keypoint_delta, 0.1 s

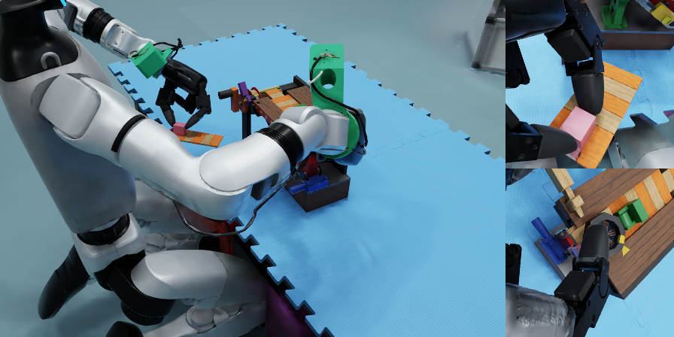R 80 441 687, -67 41 62, 73 22 65, 58, tips 2 50 128, -1 119 121, -42 46 51. L -141 527 805, -17 75 -64, -98 -7 18, 21, tips -4 -75 127, -6 -103 123, -46 -48 60. Camera 655, 0 62 79, 100 0 0

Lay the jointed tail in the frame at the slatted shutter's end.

R499514482487473496489472512t500500500i500499500m500500500 L510472473516508506475503509t500500500i500500500
